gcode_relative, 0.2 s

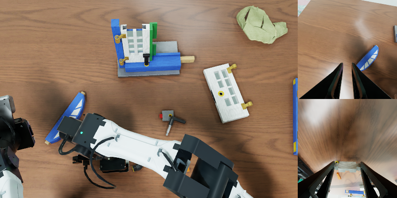R 180 112 41, 1 -18 -98, 100 5 0, 57. L 243 372 140, 63 15 -76, 24 -97 1, 19. Camera 34 36 901, 34 0 -94, 0 -100 0

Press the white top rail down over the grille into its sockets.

T1 G91 G1 X0.6 Y0.5 Z1.2 A0.3 B-0.1 C0.0 S15.8
T2 G91 G1 X0.0 Y0.0 Z0.0 A0.0 B0.0 C0.0 S19.2
